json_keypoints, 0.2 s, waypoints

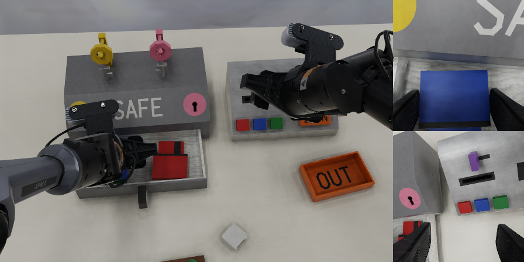R 404 -102 167, 50 24 -83, -10 -94 -33, 59. L 392 175 38, 53 7 -85, 14 -99 0, 65. Camera -16 37 729, 55 -2 -84, -4 -100 0
{"right": {"points": [344.5, -130.7, 267.2, 408.2, -64.7, 180.4, 400.3, -138.5, 154.1]}, "left": {"points": [328.1, 166.6, 139.6, 397.6, 133.4, 38.4, 385.6, 217.1, 38.0]}}

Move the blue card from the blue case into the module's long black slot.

{"right": {"points": [344.4, -130.6, 267.1, 408.9, -57.0, 183.1, 399.4, -145.8, 151.4]}, "left": {"points": [327.9, 166.3, 139.5, 394.8, 153.3, 38.3, 388.5, 197.1, 38.1]}}
